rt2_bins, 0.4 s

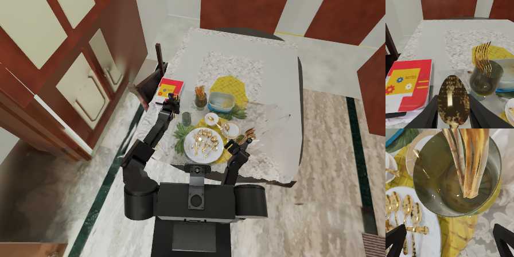R 373 -239 119, 60 -3 -80, -52 -78 -36, 99. L 639 130 230, 91 -29 -30, -29 -96 5, 33. Camera -132 13 1248, 49 1 -87, 4 -100 1

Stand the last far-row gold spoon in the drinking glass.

0 128 128 128 128 128 128 2 121 107 147 111 74 130 255
